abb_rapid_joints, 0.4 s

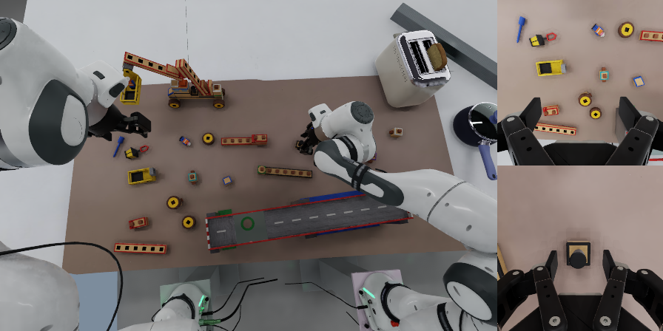R joints 10 25 14 -105 8 140 -51, 620 -102 39, 9 24 -97, 94 -35 0, 57. L joints 0 -1 -2 -86 1 87 -1, 549 434 371, 2 3 -100, 5 -100 -2, 87. Camera 324 140 934, 23 -2 -97, -5 -100 1
T_ROB_R: MoveAbsJ [9.5,25.4,13.9,-104.7,7.6,139.8,-51.2], vmax, fine, tool0;
T_ROB_R: g_MoveTo 57.2;
T_ROB_L: MoveAbsJ [-0.1,-0.7,-2.3,-86.1,1.3,86.9,-1.4], vmax, fine, tool0;
T_ROB_L: g_MoveTo 87.2;

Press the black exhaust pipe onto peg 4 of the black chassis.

T_ROB_R: MoveAbsJ [9.4,27.2,14.1,-105.7,7.4,142.7,-52.1], vmax, fine, tool0;
T_ROB_R: g_MoveTo 57.6;
